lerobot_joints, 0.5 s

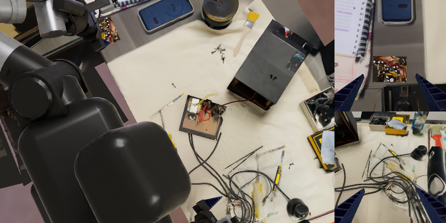R joints 49 -22 15 -142 -8 30 -88, 235 -212 98, 79 14 -59, 16 -99 -2, 103. L joints 57 71 12 -121 53 26 76, 162 459 54, 43 -1 -90, -5 -100 -1, 103. Camera 109 -68 1410, 8 15 -99, 88 -47 0
{"right_j1.pos": 48.5, "right_j2.pos": -21.6, "right_j3.pos": 14.7, "right_j4.pos": -142.4, "right_j5.pos": -7.8, "right_j6.pos": 29.7, "right_j7.pos": -87.9, "right_grip.pos": 100, "left_j1.pos": 57.5, "left_j2.pos": 71.1, "left_j3.pos": 11.6, "left_j4.pos": -121.4, "left_j5.pos": 52.7, "left_j6.pos": 25.5, "left_j7.pos": 75.7, "left_grip.pos": 100}

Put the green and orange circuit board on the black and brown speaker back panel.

{"right_j1.pos": 48.5, "right_j2.pos": -21.6, "right_j3.pos": 14.7, "right_j4.pos": -142.4, "right_j5.pos": -7.8, "right_j6.pos": 29.7, "right_j7.pos": -87.9, "right_grip.pos": 100, "left_j1.pos": 48.5, "left_j2.pos": 69.4, "left_j3.pos": 1.9, "left_j4.pos": -114.6, "left_j5.pos": 51.2, "left_j6.pos": 23.9, "left_j7.pos": 77.8, "left_grip.pos": 100}
